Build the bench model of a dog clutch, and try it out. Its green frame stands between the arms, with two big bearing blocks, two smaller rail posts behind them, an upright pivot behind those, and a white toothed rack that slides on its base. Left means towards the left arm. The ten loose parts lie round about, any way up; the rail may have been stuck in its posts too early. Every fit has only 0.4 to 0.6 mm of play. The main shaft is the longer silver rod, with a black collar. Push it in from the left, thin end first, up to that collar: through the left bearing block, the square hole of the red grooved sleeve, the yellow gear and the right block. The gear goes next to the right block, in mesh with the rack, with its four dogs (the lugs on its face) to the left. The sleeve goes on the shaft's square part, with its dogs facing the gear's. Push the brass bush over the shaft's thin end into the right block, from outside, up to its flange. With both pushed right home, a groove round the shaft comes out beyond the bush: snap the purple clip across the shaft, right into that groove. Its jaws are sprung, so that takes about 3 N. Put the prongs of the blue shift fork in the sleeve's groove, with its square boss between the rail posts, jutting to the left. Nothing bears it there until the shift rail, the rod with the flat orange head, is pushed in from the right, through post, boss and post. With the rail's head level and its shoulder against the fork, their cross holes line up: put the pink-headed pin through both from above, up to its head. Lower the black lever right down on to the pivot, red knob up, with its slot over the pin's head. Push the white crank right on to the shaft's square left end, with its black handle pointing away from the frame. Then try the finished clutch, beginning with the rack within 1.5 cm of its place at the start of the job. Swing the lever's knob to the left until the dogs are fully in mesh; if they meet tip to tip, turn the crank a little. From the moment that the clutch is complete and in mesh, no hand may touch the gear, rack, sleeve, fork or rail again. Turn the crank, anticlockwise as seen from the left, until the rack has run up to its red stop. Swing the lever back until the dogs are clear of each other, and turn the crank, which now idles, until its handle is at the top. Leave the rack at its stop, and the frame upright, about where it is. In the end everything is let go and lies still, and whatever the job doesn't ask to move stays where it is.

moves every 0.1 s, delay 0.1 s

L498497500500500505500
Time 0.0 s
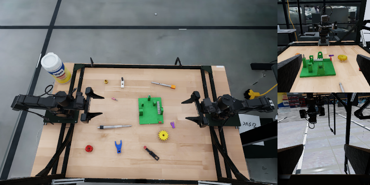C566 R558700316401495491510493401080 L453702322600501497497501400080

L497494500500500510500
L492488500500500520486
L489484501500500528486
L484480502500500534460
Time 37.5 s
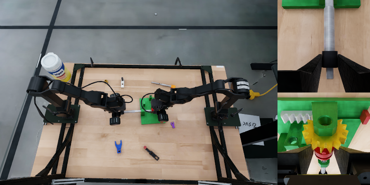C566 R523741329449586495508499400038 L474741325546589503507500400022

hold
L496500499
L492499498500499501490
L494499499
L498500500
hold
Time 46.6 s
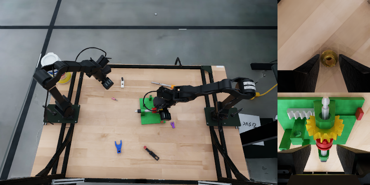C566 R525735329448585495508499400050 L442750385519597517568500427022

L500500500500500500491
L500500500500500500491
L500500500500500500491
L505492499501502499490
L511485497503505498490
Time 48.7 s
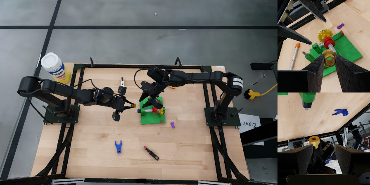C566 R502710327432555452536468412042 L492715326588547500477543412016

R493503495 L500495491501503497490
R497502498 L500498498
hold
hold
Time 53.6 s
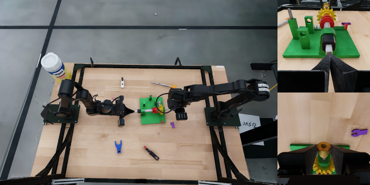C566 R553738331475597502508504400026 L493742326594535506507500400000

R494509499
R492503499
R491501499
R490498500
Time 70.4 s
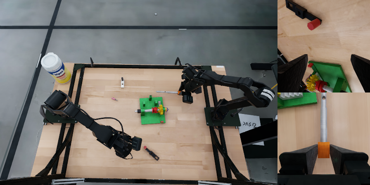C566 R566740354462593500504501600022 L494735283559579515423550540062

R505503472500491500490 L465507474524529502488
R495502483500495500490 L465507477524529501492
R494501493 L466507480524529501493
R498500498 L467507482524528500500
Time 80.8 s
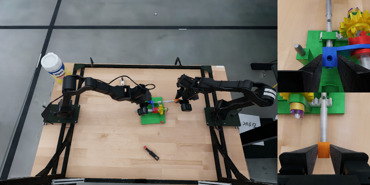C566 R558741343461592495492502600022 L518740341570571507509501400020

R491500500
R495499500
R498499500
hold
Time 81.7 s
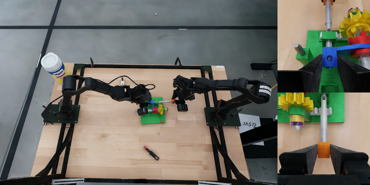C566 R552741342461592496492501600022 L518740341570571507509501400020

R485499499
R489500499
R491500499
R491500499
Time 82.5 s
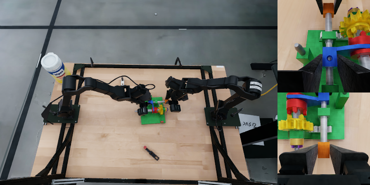C566 R542740342461592496492501600022 L518740341570571507509501400020

R493500500
R497500500
hold
hold
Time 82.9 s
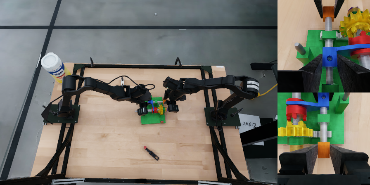C566 R540741342461592496492501600022 L518740341570571507509501400020

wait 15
R500500500500500501514 L500500499501500500514
R500500500500500501512 L500501500501500500511
R502493500500500500508 L497494500500500500508
R505487501 L493485499
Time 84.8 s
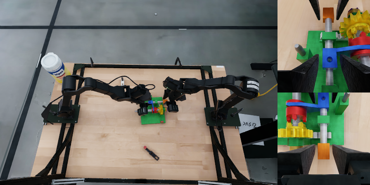C566 R540740342460592496492501600033 L518740341570571507509502400031

R503484501 L479484507502503503500
R503486500 L466488516503506507500
R502492500 L453498525504509510500
R501497500 L447505527504511511500
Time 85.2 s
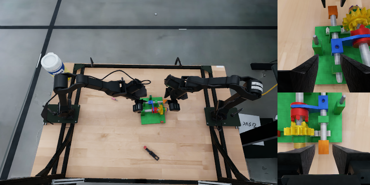C566 R541735342461592496493501600033 L509734346567574506503505400031

L442510524503513510500
L440510521502514509500
L439510514500514507500
L438509508499514506500
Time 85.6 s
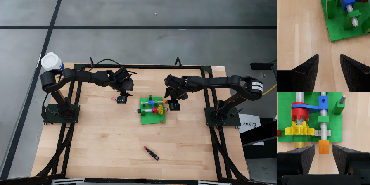C566 R541735342461592496493501600033 L486736356557582497485507401031

L439509500497514503500
L441509495496514500500
L452510491496512497500
L461511489497509496500
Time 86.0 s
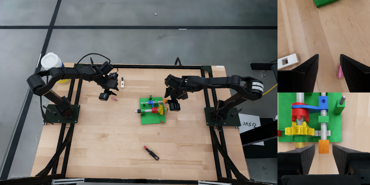C566 R541734342461592496492501600033 L462739357554582482467501406031

L478512490498506497500
L490512493499503498500
L498507497
L499503498
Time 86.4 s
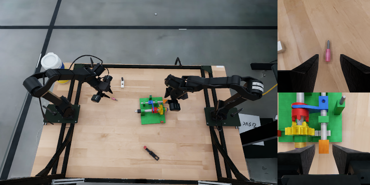C566 R541734342461592496492501600033 L454742354556579476460501408031

hold
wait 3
R506494499 L503509500500502500500
R514489497 L506517500500504500500
R527488494 L506519500500504500500
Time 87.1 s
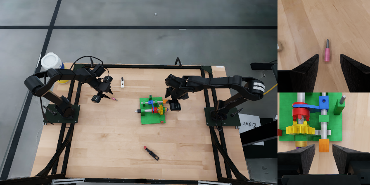C566 R542733341460592496492501600033 L455745353555579475459500409031

R536491491 L505517499500504500500
R531496492 L504515499
R521499494 L504513498
R509500498 L503507499500500500468
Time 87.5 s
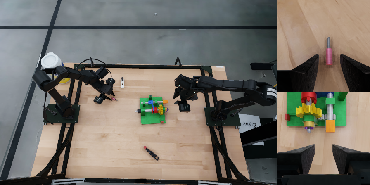C566 R554730338460592496493501600033 L457751353554579473455500411031

R503501499 L501502499500500500468
L500500500500500500481
L500500500500500500491
L500500500500500500491
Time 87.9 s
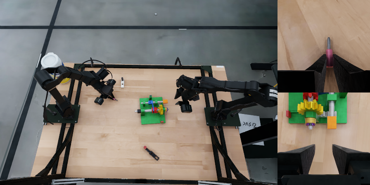C566 R555730338460592496492501600033 L457753352555579473455500411009

L500500500500500500491
L503493502502501502491
L505486504504503503491
L515483511511509508491
L522485515517513513491
L531486518524517515491
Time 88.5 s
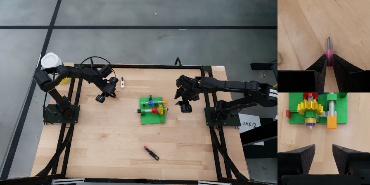C566 R555730338460592496492501600033 L461748355546586477447505415009

L533489516525519515491
L537489513526520515491
L538489510526521515491
L539488506527521514491
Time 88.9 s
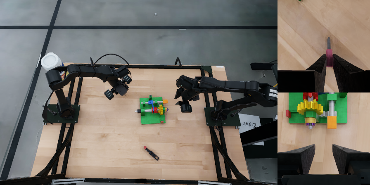C566 R555730338460592496492501600033 L475744361524597500424519438009

L540487502527521513491
L542485497527520512491
L543483493527520512491
L543481486528520512491
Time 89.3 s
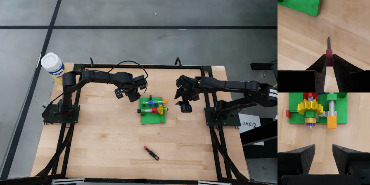C566 R555730338460592496492501600033 L492739361512594531406521472009

L542479481528520511491
L540479475528520510491
L538478471528519508491
L531482471524515507491
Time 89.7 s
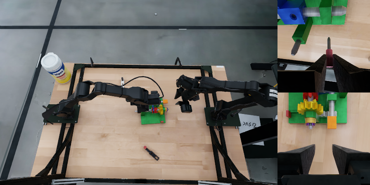C566 R555730338460592496492501600033 L508732352514578561401511507009

L525487473520512505491
L516495481513508503491
L510501487508505502491
L504502494504502501491
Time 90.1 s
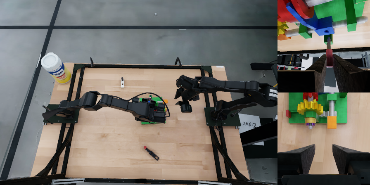C566 R555730338460592496492501600033 L517728342521562575403501526009

L502501498
hold
hold
hold
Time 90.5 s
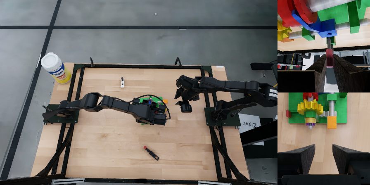C566 R555730338460592496492501600033 L518728342521561577404500527009

hold
L499502500498500500508
L499506498497500501500
L499508499
L500508499
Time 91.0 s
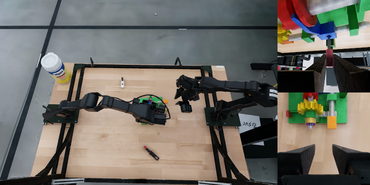C566 R555730338460592496492501600033 L518730341521562575404500526010

L500510499
L500510500
L500511500
L500511500
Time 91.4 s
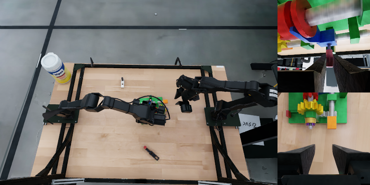C566 R555730338460592496492501600033 L518733341521563575404500526010

L500507500
L500503500
hold
hold
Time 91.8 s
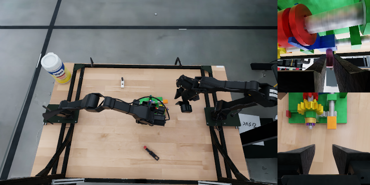C566 R555730338460592496492501600033 L518735341521562575404500526010

L500501500500500500514
L500500500500500500512
L498493497500500500508
L497485493
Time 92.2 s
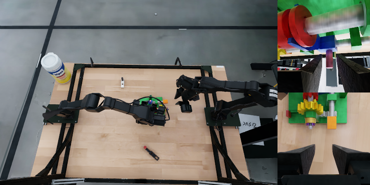C566 R555730338460592496492501600033 L518735341521562575404500526021

L498484483492498494500
L499487474485495488500
R501495503502495499500 L500496467477492483516
R502491505505490498500 L500503465472490481516
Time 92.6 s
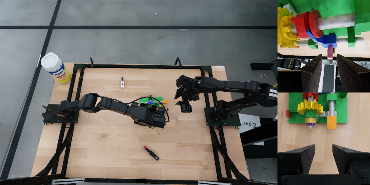C566 R555730338461592496492501600033 L517730334524570567403513521024

R498482505509480497500 L500506463470489482522
R494476504512474496500 L500506461469489483514
R487471498515468496500 L499503459468489485520
R481470492515466495500 L499501458467489487514
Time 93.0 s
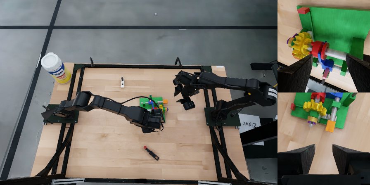C566 R554722339466594496463490592033 L516732319533586539408538493051

R474470484516465496500 L497499457467489489520
R471471478516465496500 L496499456466489491513
R469473469516465497500 L494500454465490493512
R468473463515465498500 L493501453465491495506
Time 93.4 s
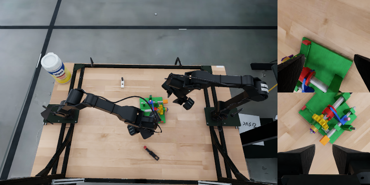C566 R544711333472596501423477560033 L514732302541591504418539459074

R469476455515465498500 L489505454466493498500
R469478449516465499500 L487508456466494499500
R473483443516465499506 L486513463471495501500
R476487440516466500506 L486517470476497502500
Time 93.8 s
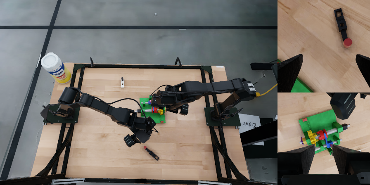C566 R531702315473596507405472510034 L509735284544584468425516436078

R481497438516467499507 L489514481484499502500
R483503437516468499500 L492511489490499501500
R488515438515470499505 L496506495495499501500
R490524440514472498500 L498503498
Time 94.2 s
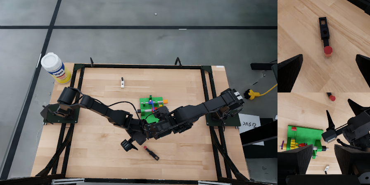C566 R523702290470594514411477461042 L505740277544577454427500432078

R493540451513478497500
R494550459512482496500
R496557469510486496500
R499559474509488496500
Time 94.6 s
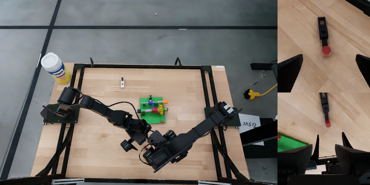C566 R520719272469593520427490433044 L505741277544577453427499431078

R500552482507490497500
R501545488506492497500
R500531494503496498500
R499521498502498499500
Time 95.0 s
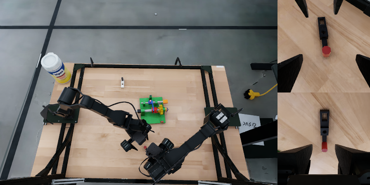C566 R520739265471592525436500423044 L505741277544577453427499431078

R499509500
R500502500
hold
hold
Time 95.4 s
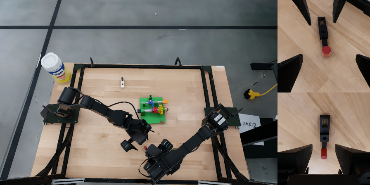C566 R520742265471592525437502423044 L505741277544577453427499431078

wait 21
R498509501 L502495508499498499500
R496517502500501500500 L503491514498497498500
R496521502 L503488532495492495500
R496519501500501500500 L503487545493489492500
R497515501 L499489557491486490500
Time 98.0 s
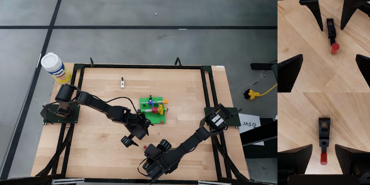C566 R519748266471592525436501423044 L506737285551572453432499426078

R498514501 L495490562491485488500
R500508501500500500465 L487494562491484488500
R500503500500500500465 L481495561492485487500
R500500500500500500476 L474494556494486487500
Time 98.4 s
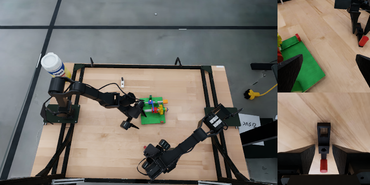C566 R518752266471592526436501424026 L504733310571556458450499413078

R500500499500500500490 L469493552495486487500
R500500500500500500490 L469494540496488489500
R500500500500500500490 L472495531497491490500
R500491501 L479497519499494493500
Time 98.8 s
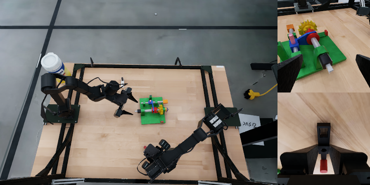C566 R518752266471592525436501423020 L493730329586540469466499406078

R500481502501501499490 L485498512499496496500
R498465514504504495490 L493498505
R497456526506508491490 L497500501
R492462547506514491490
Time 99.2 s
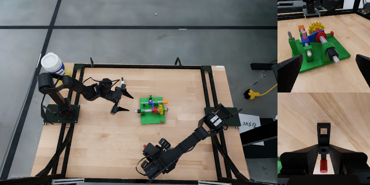C566 R517743269476593529433506426020 L489729333590535473471500404078

R489472559505518493490
R488482566502521497490
R489484567500522500490
R492487568499523503490
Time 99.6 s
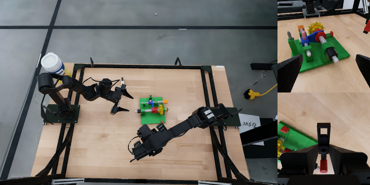C566 R514731292492592538418516445020 L489729333590535473471500404078

R495488568499523503490
R499490568499523504490
R502491569499523505490
R506493568499522506490
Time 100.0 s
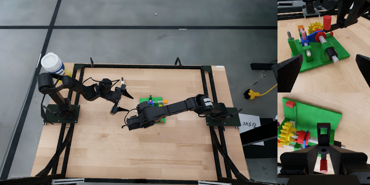C566 R512727319500592539404511474020 L488729333590535473471500404078

R510495567500522506490
R512499557500520505490
R513502547500517504490
R509506529500510503490
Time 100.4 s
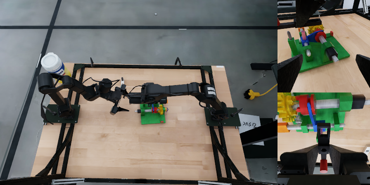C566 R517725344504592538400503503020 L488729333589535473471500404078

R506509517500506501490
R502506506
R501502503
hold
